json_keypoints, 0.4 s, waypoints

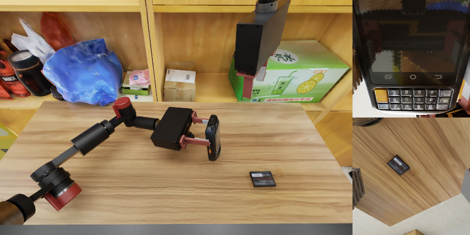R 436 -195 296, -11 -18 -98, 77 -63 3, 70. L 389 -97 160, -37 -89 28, 92 -38 -1, 69. Base. Head 0 50. Camera 108 -2 559, 64 0 -76, 0 -100 0
{"right": {"points": [449.5, -172.8, 413.5, 400.9, -166.3, 295.1, 470.6, -223.1, 297.5]}, "left": {"points": [433.3, 9.7, 126.4, 430.6, -114.0, 159.3, 348.2, -79.8, 160.1]}, "base": [0.0, 0.0, 0.000], "head": [0.000, 0.870]}

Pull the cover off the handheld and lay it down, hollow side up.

{"right": {"points": [394.1, -86.4, 339.5, 340.4, -96.3, 223.6, 423.6, -130.4, 222.9]}, "left": {"points": [433.3, 9.9, 126.1, 422.8, -110.6, 159.1, 356.1, -82.9, 159.8]}, "head": [0.000, 0.867]}
